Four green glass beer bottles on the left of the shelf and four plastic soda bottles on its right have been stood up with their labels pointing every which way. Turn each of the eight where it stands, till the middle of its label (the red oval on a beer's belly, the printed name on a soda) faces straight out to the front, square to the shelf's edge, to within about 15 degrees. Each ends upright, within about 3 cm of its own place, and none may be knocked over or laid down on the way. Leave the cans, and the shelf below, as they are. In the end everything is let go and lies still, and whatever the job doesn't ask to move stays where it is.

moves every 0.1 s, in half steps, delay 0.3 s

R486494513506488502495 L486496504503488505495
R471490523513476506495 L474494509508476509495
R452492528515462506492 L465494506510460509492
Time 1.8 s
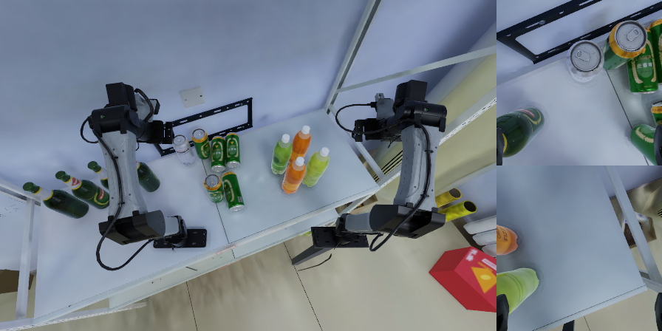C561 R601657366501589545600499499098 L425654363503588548600498497098

R433498529513450506492 L459496498509448505492
R424504526511442505492 L457494492510440503492
R422506523509440505492 L455496489510438501492
R424504524508440507492 L458498486510436501492
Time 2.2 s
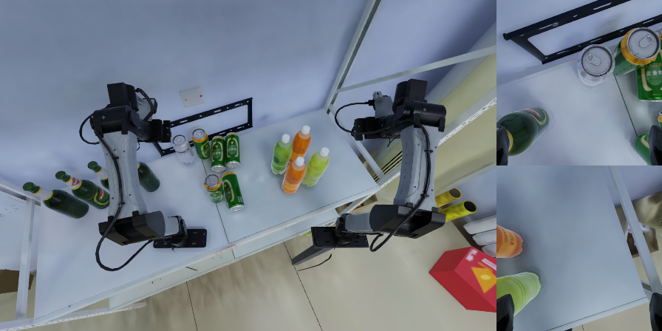C561 R599656369496587548600500509089 L423654364496587549600501506090

R422504523508440507492 L458500486510436503492
R421500521510440507493 L460504480505436504492
R421496521512438508500 L460508474501436502495
R421498513510438509500 L460512465499436504500
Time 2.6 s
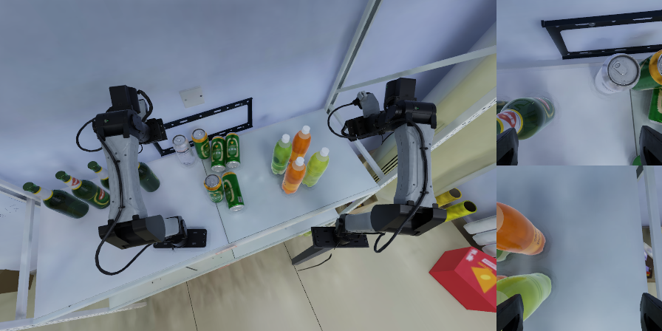C561 R588656372482585549594500535077 L417655363482585549594501533078

R422502504505438510500 L460516459495436503500
R421500498501440511500 L461514462494438505500
R421500492499440512500 L459510467496438505500
R423498494500440513500 L458508471498438506500
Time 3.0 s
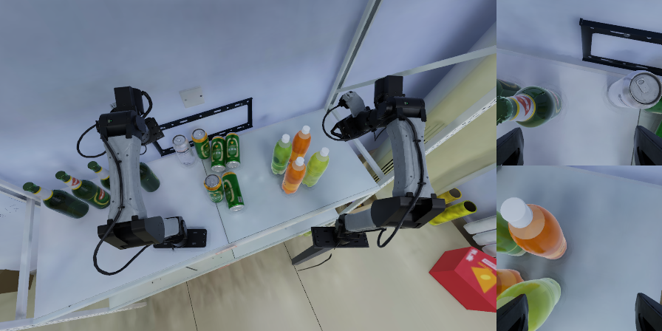C561 R578658375467584544580500560072 L413655361468584544582501558073

R423498494500440515500 L456504471500436506500
R427496500502444515500 L458500471502436509500
R431494501502446515500 L458494471502438509500
R450494494500462513500 L468490474502454509500
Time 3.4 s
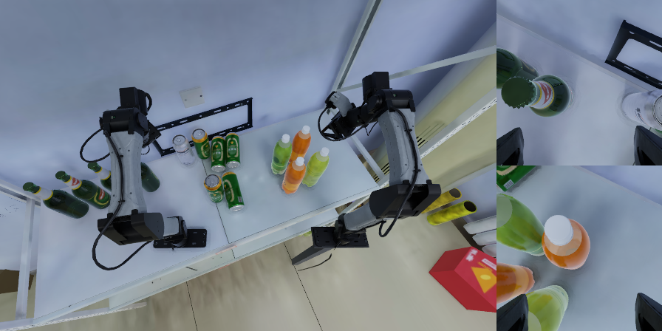C561 R568659376455583533561502579072 L408658358458585532563502578073

R460494493499472510500 L467490472501454511500
R469494491497480510500 L465492469499450510500
R480492498498488506500 L462494472499448510500
R489496503499494504500 L464496475497450510500
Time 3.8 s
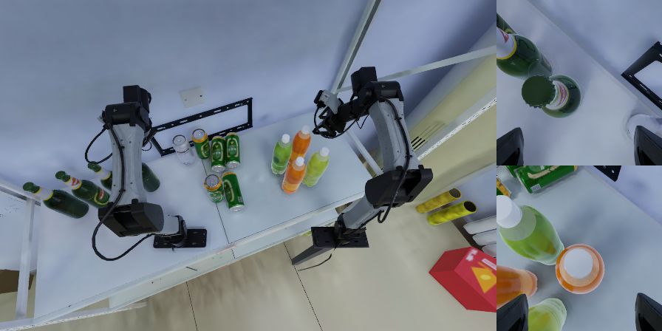C561 R561660379446581524543502591072 L404659357450584522542501591073

R493498502499498502500 L469494472497458510500
R494496498 L474490474496468507500
R494496498 L478490477496476507500
R495498496 L484490483496486505500
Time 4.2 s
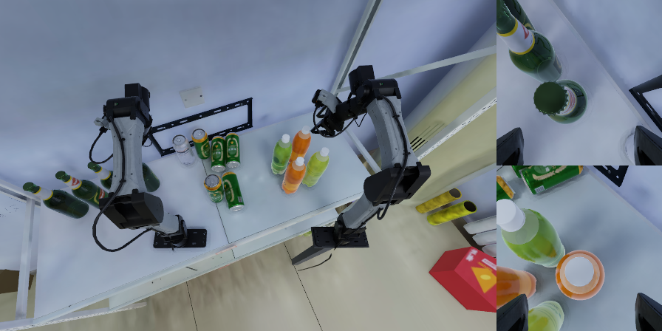C561 R559660380445580523539501592072 L401660356446583512523501597073

R495498496 L491494489497492503500
R495498496 L493494494499496502500
R495498496 L493494494
R495498496 L494494492
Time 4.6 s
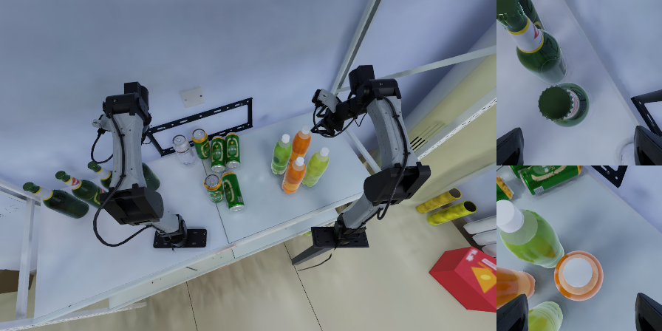C561 R559660380445580523539500592072 L400660356445583508514500599073

R495498496 L494494492
R495498496 L495494490
R495498496 L495494490
R495498496 L495494490
R495500494 L495494490
R495500494 L495494490
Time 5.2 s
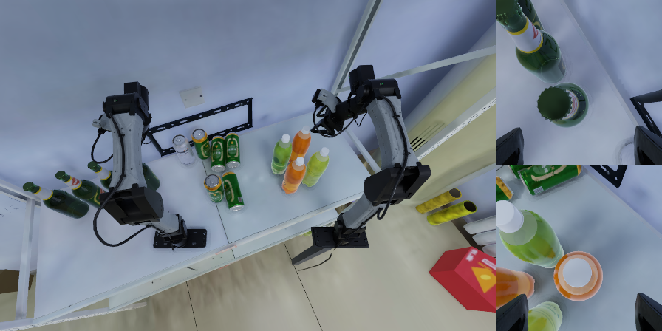C561 R559659380445580523539500592072 L400660356445583509514499599073

R496500493 L495494490
R495500494 L494496492
R495500494 L496500493
R495500494 L496500493
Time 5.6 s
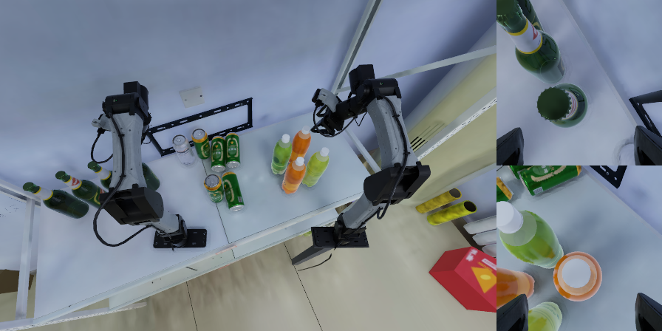C561 R559659380445580523539500592072 L399659357444583509514498599073

R495500494 L498500493
R495500494 L498500493
R495500494 L498500493
R495500496 L498500493
R496500499 L498500493
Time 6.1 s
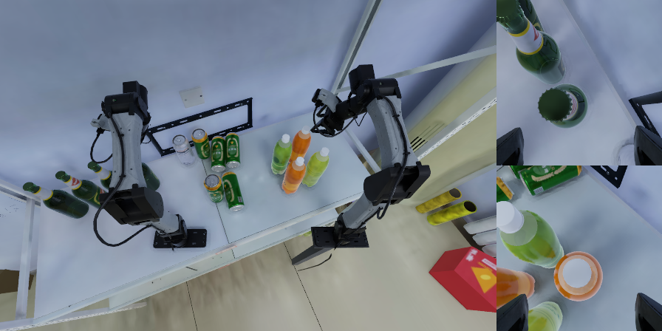C561 R559659380445580523539500592072 L399659356444583509513498599073

L498500493
L497498495
L497498497
L496498499
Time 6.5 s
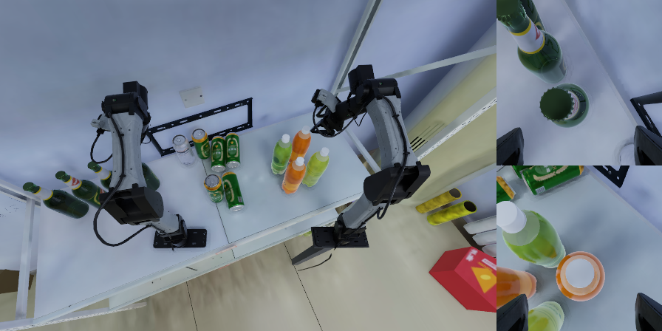C561 R559659380445580522538501592072 L399659356445583508513499599072

L496498499
L496498499
L496498499
L496498499
hold
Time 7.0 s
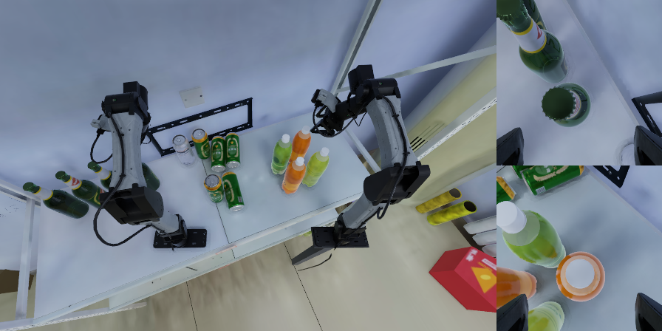C561 R559659380444580522538501592072 L399659356445583508513500599072

hold
hold
hold
hold
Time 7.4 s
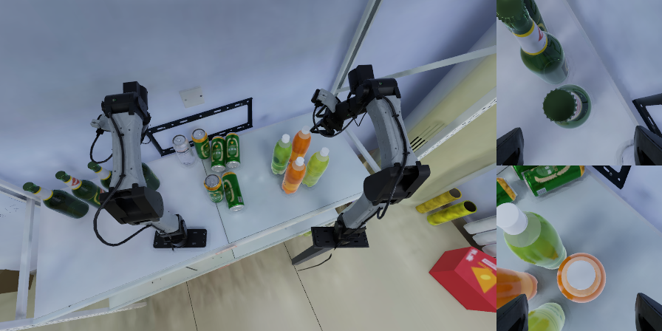C561 R558659380444580522538501592072 L399659356444582507513500599072

R497504512506498500500 L498502487498494501500
R493510523513494500500 L495506474494486505500
R483526522513490504495 L487518473499474504500
R474544517510486507495 L482532476505464504500
R467558513507484506492 L479546479502458501495
R465556513505482504492 L479552486502456501495
R475544514506486500492 L481554501505458497492
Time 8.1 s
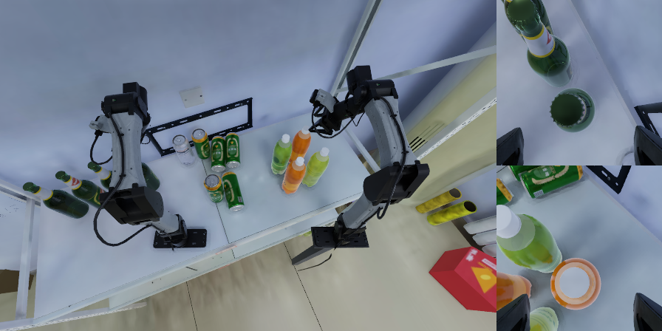C561 R557662382443579522535499594068 L397660354442581504505499600072

R488540513504492495492 L483560510508460494492
R501526502499498496492 L487548500504470495492
R508516494495502494492 L496540491500478494492
R509510492495504494492 L505524489498490493492
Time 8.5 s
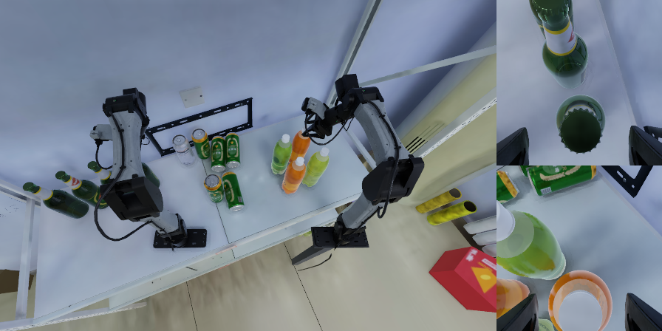C561 R552671382440578517528500596057 L394666352443581492484499599064

R509510492495504494492 L510516493498498493492
R509510496497506495492 L512514495498500493492
R511510499497506495492 L512514495498500493492
R514508510500516492492 L511512497498502493492
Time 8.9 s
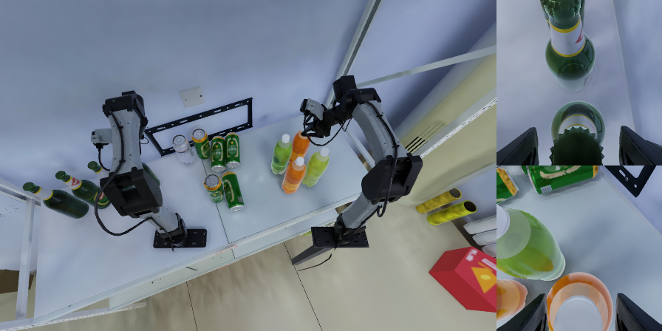C561 R552672383440578517527500596045 L391670352444582486474498597052

R517508520503526490492 L511514499498502493492
R519506522505542491492 L508512509500512494492
R521502523507554492492 L506512516501522496492
R523500521507562492492 L508514521504538493492
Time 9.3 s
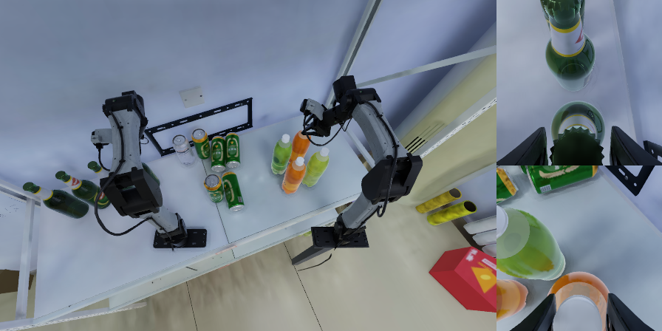C561 R552672383440578517528501596033 L391670352444582486474498597041

R526500524504568493492 L512516524507548490492
R531498523506570493506 L513514527507558490495
R533498522506572493500 L515514527505562491495
R534498520506574495500 L517512528505564491506
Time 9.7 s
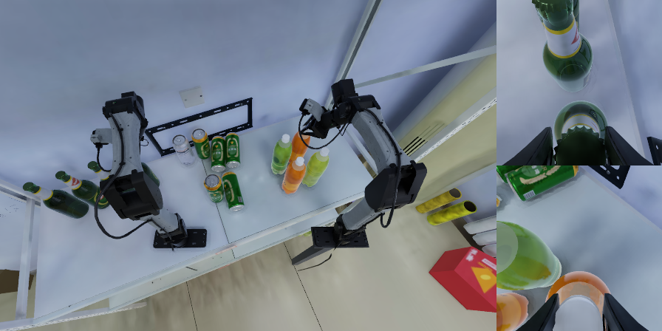C561 R551673383445579528546501589030 L391670352443581490483500599034

R534496518506574495500 L519512528505566491500
R534496518506574495500 L519512528505568491500
R535496516505574497500 L521510529504570493500
R537496515507574498500 L523510529504570493500
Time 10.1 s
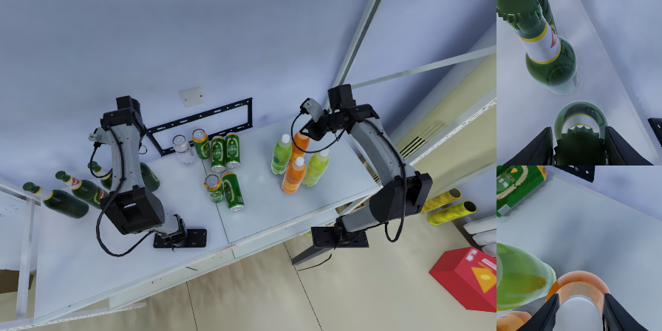C561 R552673384455579541568500574029 L391670352443582505508500600034

R540496512507574498500 L523508529506572493500
R542500506503574497500 L525508528506572493500
R544504498500574494500 L525506528506574495500
R546508493498574491500 L527506529507574496500
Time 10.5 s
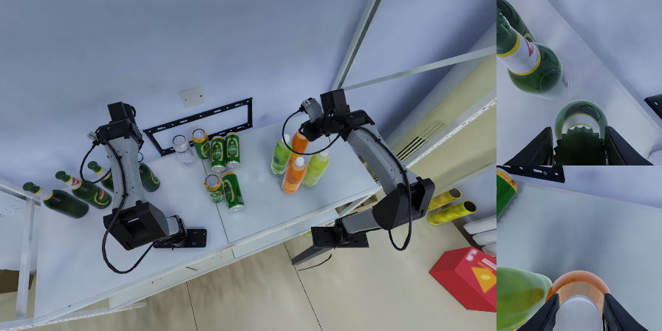C561 R552673384467579552585500553029 L391670352447582520535500594034

R548512487496574491500 L527506531507574496500
R548512487496572491500 L529504529507574498500
R545510488496570491500 L529504529509574498500
R541510489498568491500 L535506525506576495500
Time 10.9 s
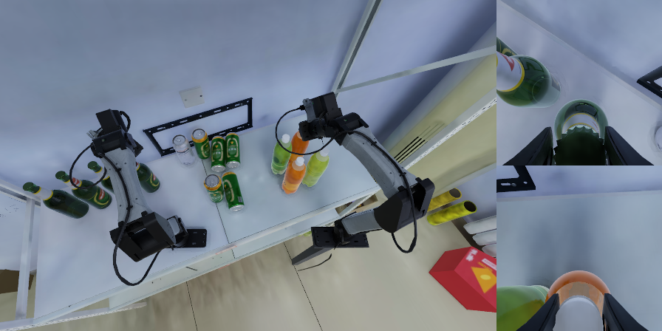C561 R553673384483579558596500528029 L392670352454582533559500581034

R539508488499568489500 L539510517504576495500
R539508488501568490500 L542512512502576492500
R538506490501566490500 L546516507501574490500
R538506490501566490500 L546514505501574488500
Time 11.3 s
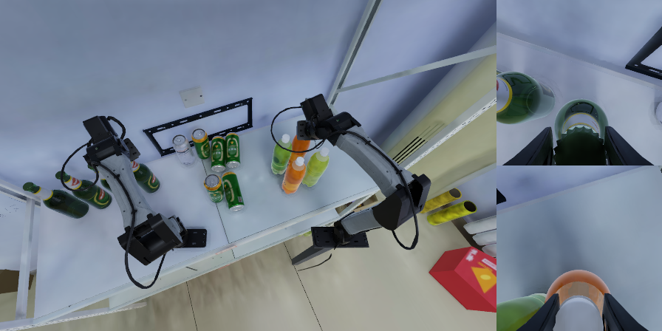C561 R554673383500580560600499501029 L392670352465583544578500562034

R536504492503564488500 L544514507501574488500
R533504493503560488500 L542512506503572488500
R533504493503556488500 L544512507503572488500
R530502496503548488500 L544510507505570489500
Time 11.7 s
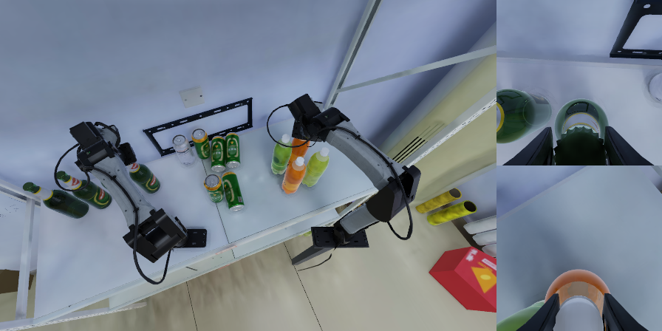C561 R554673382515581557597499475029 L392670352478583552592500538034

R527502500505540489500 L544510507505570489500
R525502501505532489500 L543508504505570489500
R524500503505524489500 L541508502505570489500
R517502507504514493530 L541506502505568489500
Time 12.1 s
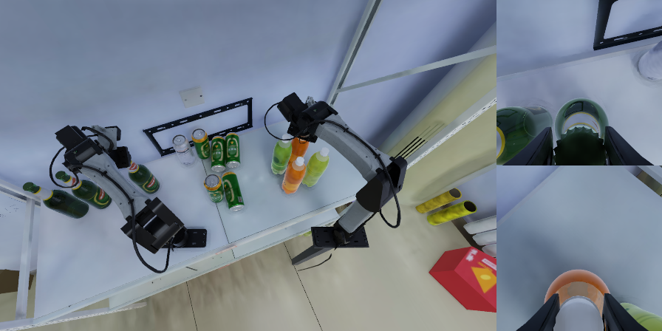C561 R554673382527581552590498456029 L392670352493583555599501512034

R510504507503508497530 L542506500505566489500
R509492498499496496530 L540506499505564489500
R509476490493488496513 L538506497505564489500
R509446492497476497506 L534504497506558487500
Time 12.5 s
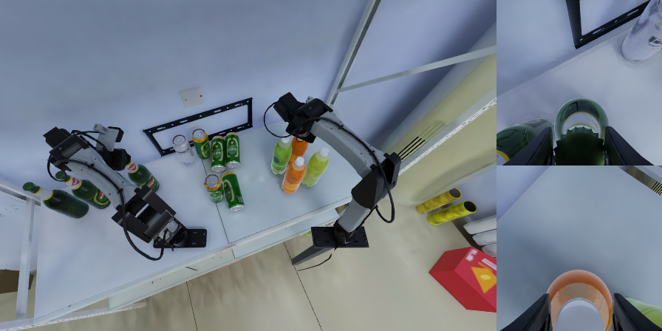C561 R554673382531581549586498449050 L393670352508583555599501484034

R509418498503468497500 L532504497504554487500
R481426494512462501500 L528508496501544488500
R460438486519460506500 L526510495499536489500
R463454485521468506500 L526510495499526489500
